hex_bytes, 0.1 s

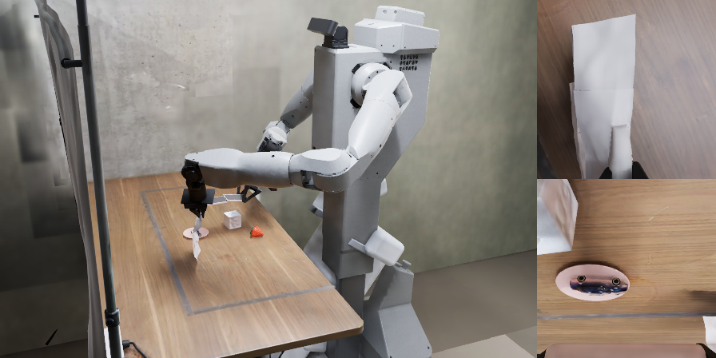R -99 750 1861, -50 85 -18, 32 -1 -95, 61. L -223 715 1613, 3 92 39, 100 -1 -5, 9. Camera 901, 0 34 94, 100 0 0

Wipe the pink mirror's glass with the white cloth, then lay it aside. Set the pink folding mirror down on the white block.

8037C38028037F87EDC607A781C8157F97FA80FFFF
